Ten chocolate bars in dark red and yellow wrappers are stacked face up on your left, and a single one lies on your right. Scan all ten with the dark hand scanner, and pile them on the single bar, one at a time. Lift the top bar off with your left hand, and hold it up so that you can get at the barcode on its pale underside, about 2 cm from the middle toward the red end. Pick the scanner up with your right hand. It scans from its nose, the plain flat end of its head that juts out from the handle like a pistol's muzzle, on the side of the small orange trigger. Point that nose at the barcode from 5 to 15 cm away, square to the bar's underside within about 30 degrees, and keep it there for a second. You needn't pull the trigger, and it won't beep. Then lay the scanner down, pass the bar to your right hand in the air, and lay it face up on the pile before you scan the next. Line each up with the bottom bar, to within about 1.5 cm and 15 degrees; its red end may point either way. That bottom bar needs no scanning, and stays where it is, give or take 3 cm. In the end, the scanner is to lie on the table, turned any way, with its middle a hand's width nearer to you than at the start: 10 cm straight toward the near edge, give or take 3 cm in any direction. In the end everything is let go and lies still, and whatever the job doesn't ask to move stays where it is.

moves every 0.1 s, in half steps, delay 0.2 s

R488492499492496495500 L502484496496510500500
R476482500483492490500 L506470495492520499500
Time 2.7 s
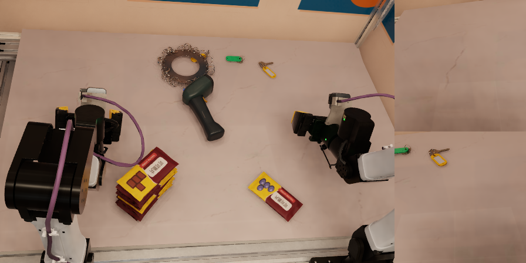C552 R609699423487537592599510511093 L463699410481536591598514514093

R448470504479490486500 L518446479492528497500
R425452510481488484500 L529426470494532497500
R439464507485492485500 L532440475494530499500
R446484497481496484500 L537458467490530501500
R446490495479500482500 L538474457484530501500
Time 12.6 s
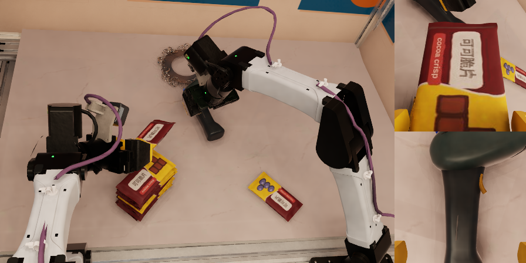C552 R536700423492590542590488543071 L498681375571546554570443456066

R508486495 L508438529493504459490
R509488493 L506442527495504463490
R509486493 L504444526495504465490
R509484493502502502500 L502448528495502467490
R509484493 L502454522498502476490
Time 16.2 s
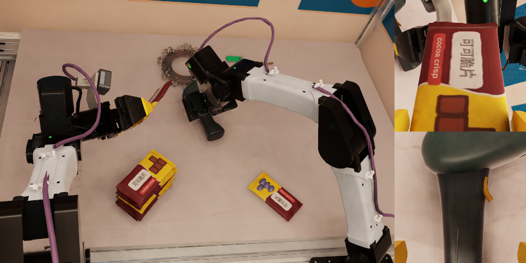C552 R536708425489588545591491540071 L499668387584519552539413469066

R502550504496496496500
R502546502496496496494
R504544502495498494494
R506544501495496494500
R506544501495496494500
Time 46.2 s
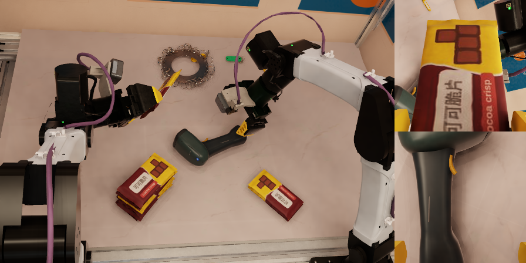C552 R552698410456589490452486587072 L503669396584520551539413471066

R498512476488494497500 L500504498
R496512480488494497500 L500504500
R497506484492496499500 L500504500
R497502490494498501500 L500504500
R499498494
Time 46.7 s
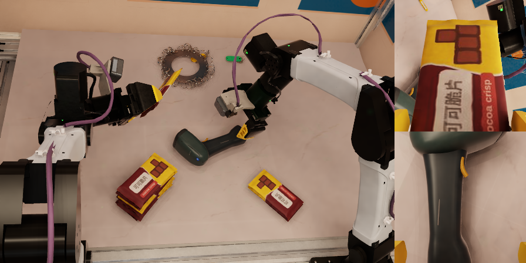C552 R552699407458590485449491586072 L503668396584520550538413469066

R498498496 L500504500
L500504500
hold
hold
hold
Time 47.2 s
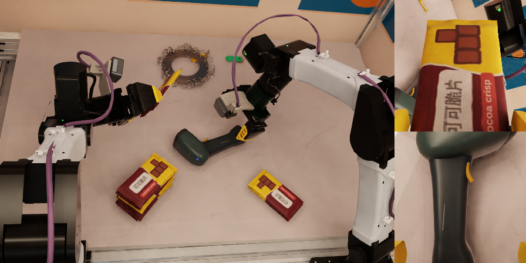C552 R551699406458589483449492585072 L503668396584520550539413469066

hold
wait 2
R496518496
R493538491
R487564487
R479578486
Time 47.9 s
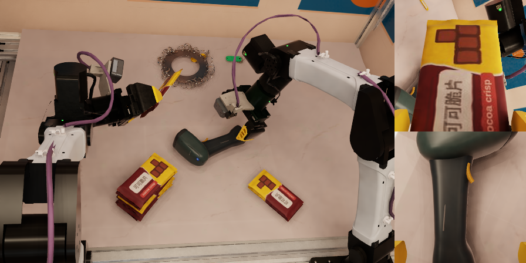C552 R552700406458589482449493585072 L503669396584520550539413469066

R476578496506502503500
R476574504508502503500
R479562510508504503500
R483550513508504503500
R489530513506504503500
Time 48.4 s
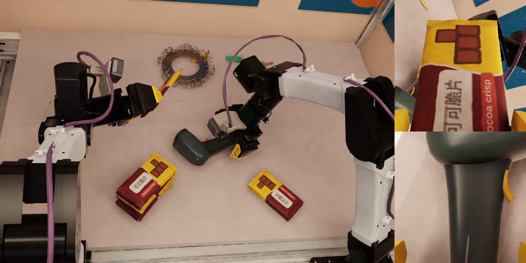C552 R550713401459589480447495585072 L503669396584520550539413469066

R493520513506504501500
R495514510504504500493
R497514508502504500493
R497516506
R499516506
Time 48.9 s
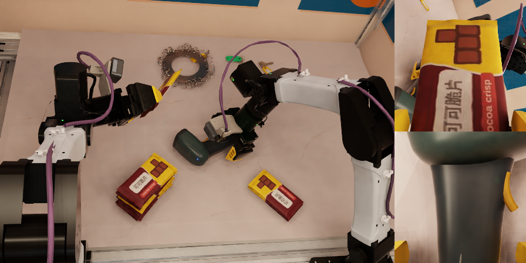C552 R548716402458589482447492585067 L503669396584520550539413470066

R500514504
R502510502
R502504502502500498494
R502502502502500498494
hold
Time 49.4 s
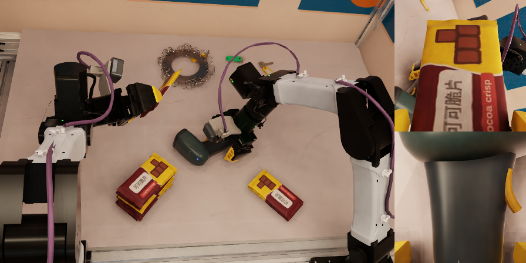C552 R548718402457589482449493585064 L503669396584520550539413470066

hold
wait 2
R502500500500500498494
R502500500500500498494
hold
hold
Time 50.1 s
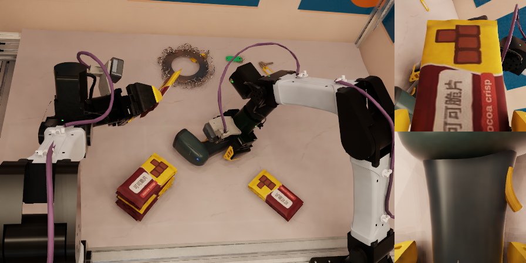C552 R548718402458589482449492585056 L503669396584520550539413470066

hold
hold
R498498500500500500460
R498498500500500500460
R500498500500500500463
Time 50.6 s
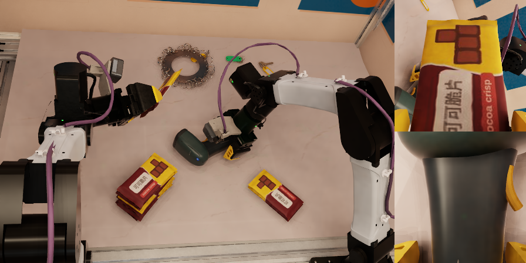C552 R548718402458589483449492585046 L503669396584520550539413470066

R500498500500500500463
R500498500500500500463
R500484498
R500468496
R501438490505494506490
R503410484513488511490
R504384476520480520490
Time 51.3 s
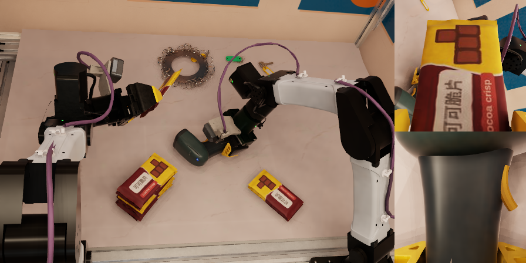C552 R548718402458589483449492585038 L503669396584520550539413470066

R503362470530474529490
R501358464531470533490
R499366460529468535490
R497386460525468534490
R497400460521470534490
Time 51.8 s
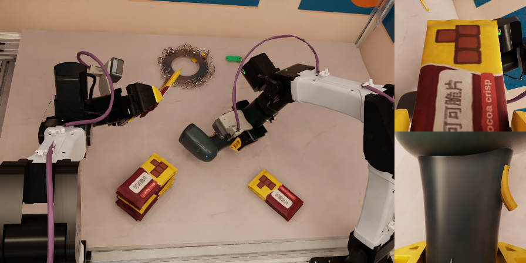C552 R550703399454588490442478578038 L503669396584520550539413470066

R495424467514478527490
R494440477508484523490
R491452485506490519490
R493458487505492516490
R493458487503494516490
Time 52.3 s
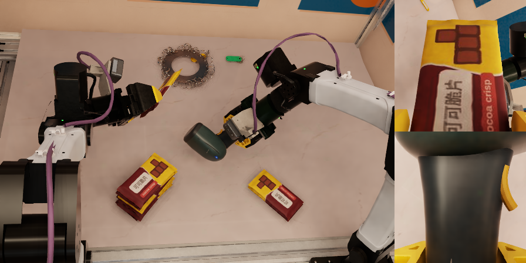C552 R551694395448585492435467569038 L503669396584520550539413470066

R493456489503494516490
R493458491503494516490
R495468492503496512490
R496484496499498508490
hold
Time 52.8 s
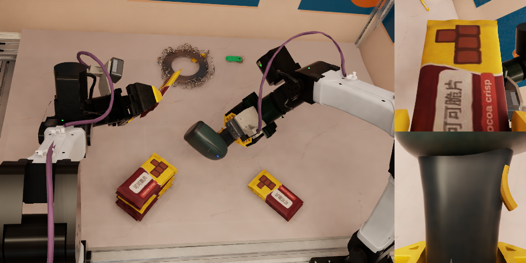C552 R550690394443582492435462566038 L503669396584520550539413470066

R502506502
R504508502
R504508502
R502508502
R500506502
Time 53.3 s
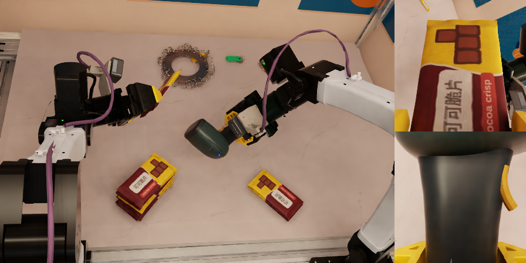C552 R549688393441580491436460566038 L503669396584520550539413470066

R500506502
R500506502
R500506502
R500506502
R500504502
R500504502
R500504502
R500504502
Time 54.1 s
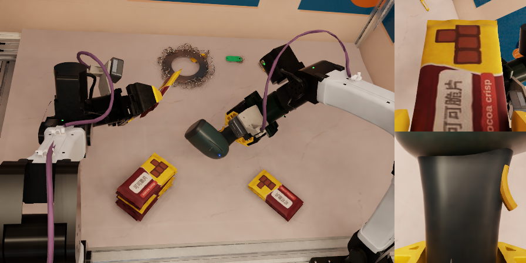C552 R550688393441580491436461566038 L503669396584520550539413470066

R500504502
R500504502
hold
hold
hold
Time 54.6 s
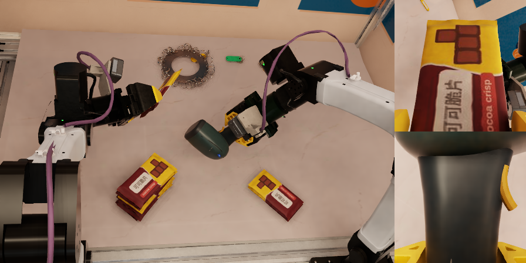C552 R550689393441580490436461566038 L503669396584520550539413470066

hold
R499514510497506494490
R498528518491510489490
R497550532487516485490
R496562544485520483490
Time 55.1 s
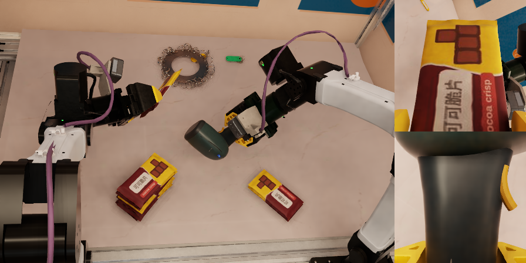C552 R549690393442581489436463567038 L503669396584520550539413470066

R499542540491516487490
R498544544493518485490
R498548548493518485490
R496536542497516490490
R499552540493518487490
